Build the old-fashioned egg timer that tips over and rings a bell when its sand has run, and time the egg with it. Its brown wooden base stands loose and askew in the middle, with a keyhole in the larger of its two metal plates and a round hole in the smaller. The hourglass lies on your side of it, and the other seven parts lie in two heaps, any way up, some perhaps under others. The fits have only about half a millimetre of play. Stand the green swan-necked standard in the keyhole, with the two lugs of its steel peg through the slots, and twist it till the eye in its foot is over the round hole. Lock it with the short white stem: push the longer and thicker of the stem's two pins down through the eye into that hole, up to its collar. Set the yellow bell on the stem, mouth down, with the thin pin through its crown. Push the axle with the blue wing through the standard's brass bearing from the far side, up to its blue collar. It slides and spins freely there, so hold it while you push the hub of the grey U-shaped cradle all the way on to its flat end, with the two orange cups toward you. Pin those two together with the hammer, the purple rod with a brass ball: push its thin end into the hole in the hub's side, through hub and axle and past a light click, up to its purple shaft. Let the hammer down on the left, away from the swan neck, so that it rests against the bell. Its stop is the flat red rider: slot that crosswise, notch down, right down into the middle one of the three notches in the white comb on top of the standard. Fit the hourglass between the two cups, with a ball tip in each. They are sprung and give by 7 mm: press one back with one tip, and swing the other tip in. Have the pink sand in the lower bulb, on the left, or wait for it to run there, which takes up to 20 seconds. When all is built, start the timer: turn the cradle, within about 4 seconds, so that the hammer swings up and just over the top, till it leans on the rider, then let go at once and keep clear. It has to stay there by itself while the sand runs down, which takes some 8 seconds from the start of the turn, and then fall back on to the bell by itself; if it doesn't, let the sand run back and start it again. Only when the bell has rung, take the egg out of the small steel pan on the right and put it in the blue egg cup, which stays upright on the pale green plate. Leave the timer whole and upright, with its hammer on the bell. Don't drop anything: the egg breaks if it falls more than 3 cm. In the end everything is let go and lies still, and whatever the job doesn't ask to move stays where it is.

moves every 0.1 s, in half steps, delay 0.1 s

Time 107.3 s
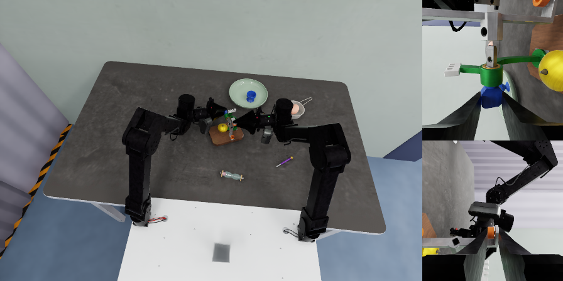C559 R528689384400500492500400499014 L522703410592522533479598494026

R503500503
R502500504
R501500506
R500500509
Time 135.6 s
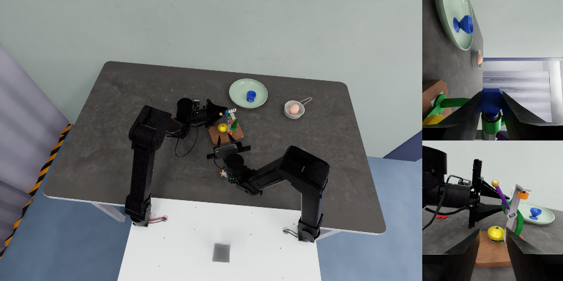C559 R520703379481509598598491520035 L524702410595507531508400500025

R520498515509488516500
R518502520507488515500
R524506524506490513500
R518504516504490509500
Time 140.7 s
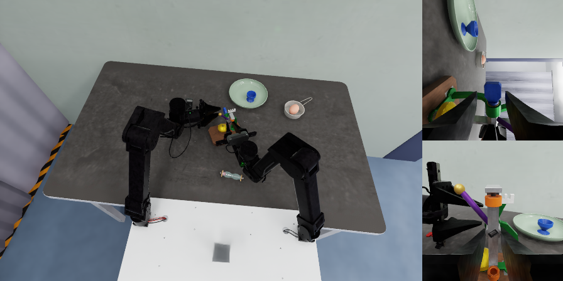C559 R525703396470498596596496529020 L514703409594512531512401502037

R502502499509500458490 L429530509487502535518
R502502499506500471490 L453522504489502525510
R502502499508500470490 L453524504488502527500
R502502499510500465490 L444526508487502535500
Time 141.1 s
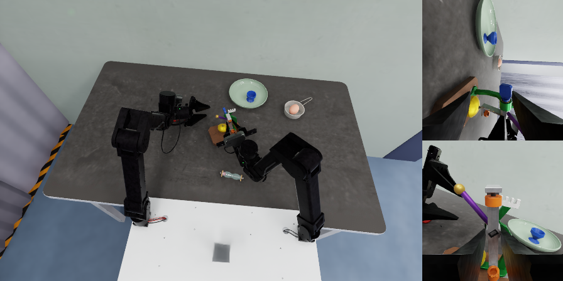C559 R525703396470499595592474529020 L502706411591530530529405508055

R502502499512500459490 L429526513486500542500
R501502497513500457490 L430532510485500544500
R501502497513500457490 L434534506483502543500
R502502499513500457490 L436536505481500544500
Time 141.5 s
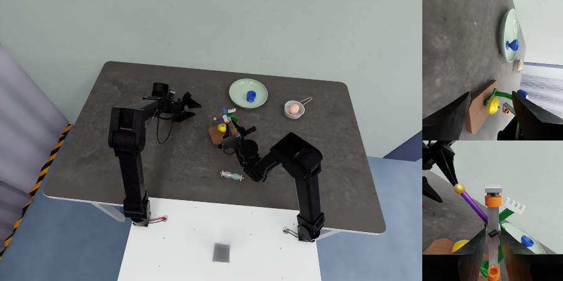C559 R526703397470499595583450526020 L490709415580553527551415514055

R502502499514500458490 L439532502481500544500
R499502498514500458490 L444530502483500543500
R499500498514500458490 L445528501483500543500
R501500497511500457490 L448526502481500544500
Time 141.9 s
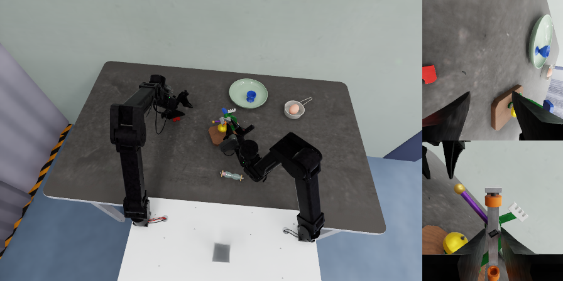C559 R526703397469498595567429520020 L480714418563575522572434521055

R501502497511500457490 L452522500481498544500
R500502500512500459490 L459520497482498541500
R500502500507498472490 L474516492487500528500
R499502498508498474490 L479514492486500526500
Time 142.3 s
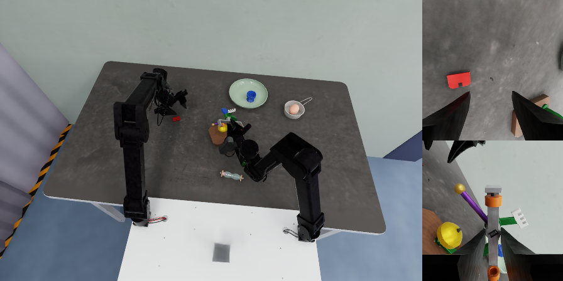C559 R526703397469498595548413514020 L472717420542590515586456527055

R499502498507500472490 L477512497487500528500
R499502498507500472490 L478512495487498528500
R499502498509500472490 L481510491485498529500
R499502498509500467490 L480510494485498534500
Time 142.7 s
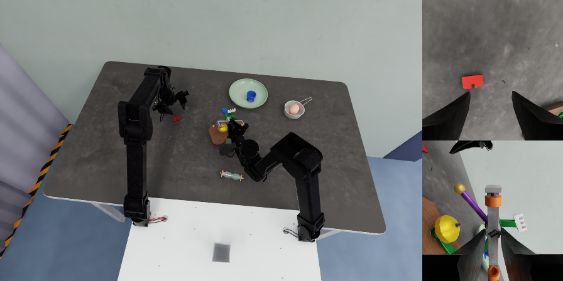C559 R526703397469498595533406509020 L468718420527596509592471528055

R499502498507500472490 L483508492487498528500
R499502498508500470490 L483508488484496532500
R499502498510500465490 L482508491483496539500
R499502498512500459490 L488508488487496528500
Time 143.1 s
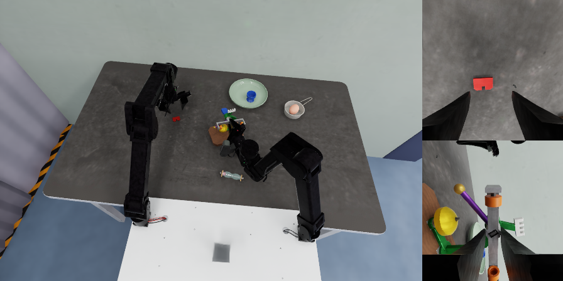C559 R526703397469498595515401503020 L466719421509600504595491529055

R499500498511500457490 L492506484491496513500
R499500498511498457490 L491502491494496505500
R499502498511498457490 L491500495497496503500
R499502498511500457490 L492502493497498503500
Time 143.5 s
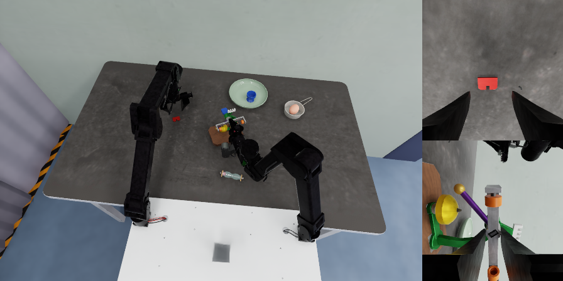C559 R526702397468499595489401495020 L466719421501600500596499529055

R498502496511500457490 L494504492497498503500
R499502498507500472490 L497498497
R498502496503498488490 L497496499
R498502496
